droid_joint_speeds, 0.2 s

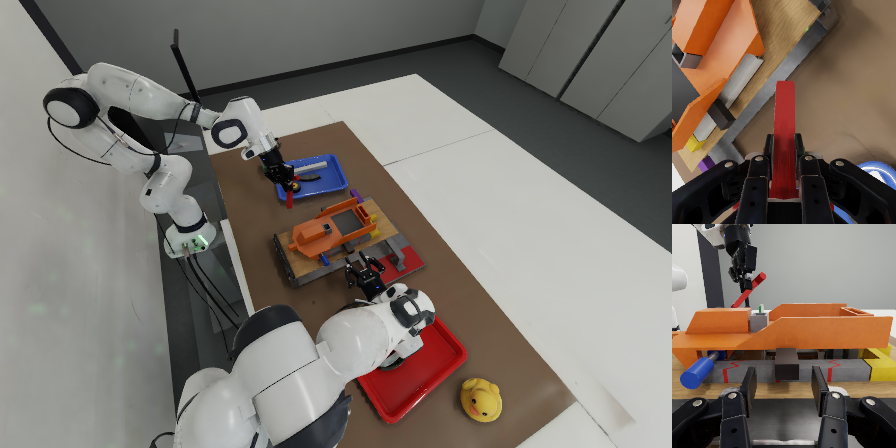R joints -15 26 20 -124 88 98 -150, 513 -109 122, -2 100 0, 100 2 0, 51. L joints -34 -36 13 -154 -17 139 129, 403 236 195, 22 -40 -89, -64 63 -44, 20. Camera 245 -528 951, 26 55 -79, 90 -43 0

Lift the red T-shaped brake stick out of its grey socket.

[0.00, 0.00, 0.00, 0.00, 0.00, 0.00, 0.00, 0.43, 0.02, 0.10, 0.40, -0.01, -0.20, -0.35, 0.02, 1.00]
